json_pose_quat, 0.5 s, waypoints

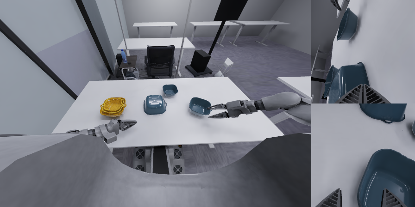R 253 -384 111, 30 59 -75, 95 -10 30, 58. L 182 177 102, 48 -80 -36, -46 13 -88, 0. Base. Head 0 51. Camera -113 25 672, 63 0 -77, 0 -100 -1
{"right": {"position": [0.253, -0.384, 0.111], "rotation": [0.107, -0.660, -0.664, -0.336], "gripper": 0.058}, "left": {"position": [0.182, 0.177, 0.102], "rotation": [0.059, -0.350, 0.748, -0.560], "gripper": 0.000}, "base": [0.000, 0.000, 0.000], "head": [0.000, 0.883]}

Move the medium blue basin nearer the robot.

{"right": {"gripper": 0.060}, "left": {"position": [0.154, 0.172, 0.096], "rotation": [0.148, -0.214, 0.782, -0.567]}, "head": [0.000, 0.881]}
